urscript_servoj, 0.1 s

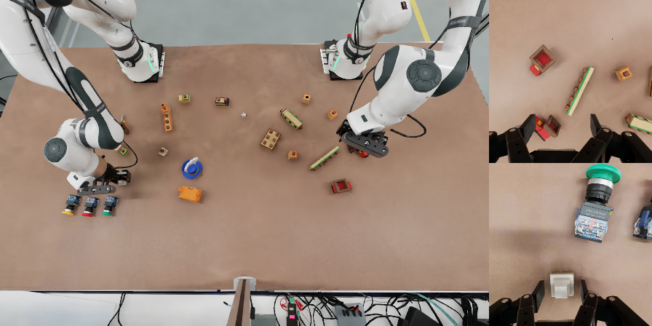R joints 1 31 -1 -120 2 151 -7, 578 -527 9, 0 0 -100, 10 -100 0, 54. L joints 96 -2 -113 -130 -1 131 14, 502 390 204, 0 0 -100, -48 -88 0, 78. Camera 826 28 928, -33 -2 -94, 0 100 -2
servoj([0.0136, 0.5457, -0.0158, -2.0914, 0.0408, 2.6357, -0.1190]) # right
rq_move(101) # right
servoj([1.6816, -0.0356, -1.9720, -2.2709, -0.0235, 2.2902, 0.2452]) # left
rq_move(32) # left

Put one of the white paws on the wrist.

servoj([0.0148, 0.5542, -0.0152, -2.0801, 0.0388, 2.6334, -0.1232]) # right
rq_move(217) # right
rq_move(34) # left
